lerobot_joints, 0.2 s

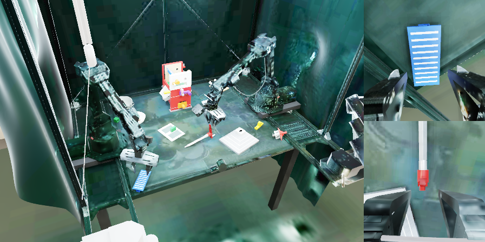R joints 15 17 8 -1 59 10, -111 -51 94, -1 8 -100, 99 11 0, 34. L joints -65 -1 40 0 51 -121, -262 357 67, 0 0 -100, -58 -81 0, 54. Camera -1021 484 936, 73 -30 -62, -38 -93 0
{"right_j1.pos": 15.1, "right_j2.pos": 16.9, "right_j3.pos": 8.1, "right_j4.pos": -1.0, "right_j5.pos": 59.1, "right_j6.pos": 9.7, "right_grip.pos": 62, "left_j1.pos": -65.3, "left_j2.pos": -1.4, "left_j3.pos": 40.2, "left_j4.pos": -0.1, "left_j5.pos": 51.1, "left_j6.pos": -121.2, "left_grip.pos": 98}

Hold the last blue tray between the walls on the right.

{"right_j1.pos": 15.0, "right_j2.pos": 16.6, "right_j3.pos": 8.1, "right_j4.pos": -1.1, "right_j5.pos": 59.0, "right_j6.pos": 9.6, "right_grip.pos": 61, "left_j1.pos": -65.3, "left_j2.pos": -1.3, "left_j3.pos": 40.3, "left_j4.pos": 0.0, "left_j5.pos": 51.1, "left_j6.pos": -121.4, "left_grip.pos": 100}
